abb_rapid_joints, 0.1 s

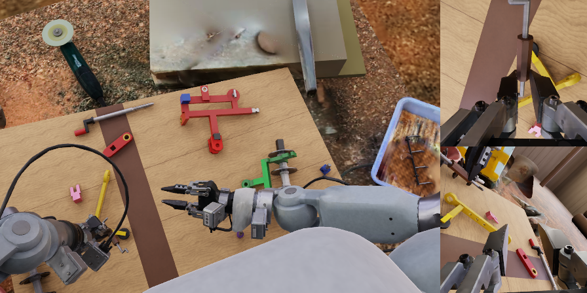R joints -54 44 -39 99 -21 18 16, 326 57 283, 48 87 -13, 67 -26 70, 32. L joints -19 -18 93 -119 30 -10 40, 300 214 244, 8 -28 -96, -39 87 -29, 12. Camera 101 9 1213, 30 -11 -95, -35 -94 0
T_ROB_R: MoveAbsJ [-53.8,43.6,-39.4,98.7,-20.7,17.6,16.0], vmax, fine, tool0;
T_ROB_R: g_MoveTo 32.0;
T_ROB_L: MoveAbsJ [-19.4,-17.7,92.9,-118.8,30.3,-9.7,40.3], vmax, fine, tool0;
T_ROB_L: g_MoveTo 12.4;

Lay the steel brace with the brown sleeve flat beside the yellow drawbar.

T_ROB_R: MoveAbsJ [-53.4,39.8,-37.7,99.3,-26.9,21.6,19.2], vmax, fine, tool0;
T_ROB_R: g_MoveTo 34.2;
T_ROB_L: MoveAbsJ [-18.6,-16.6,90.3,-112.4,21.9,-19.1,25.5], vmax, fine, tool0;
T_ROB_L: g_MoveTo 0.0;
